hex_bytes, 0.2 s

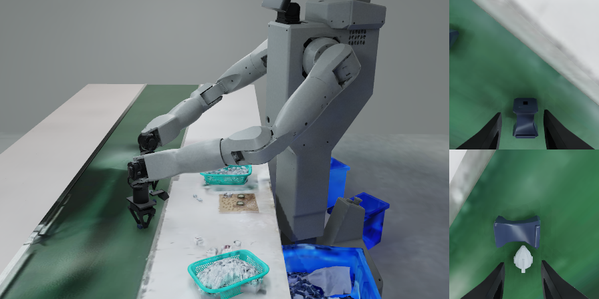R -312 869 1908, 0 100 0, -79 0 -61, 34. L -297 869 1603, -1 100 0, 61 0 -79, 39. Camera 886, 0 34 94, 100 0 0

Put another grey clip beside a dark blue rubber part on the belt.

7F87F37FA8008008009F37F87FC7E98008008008D7
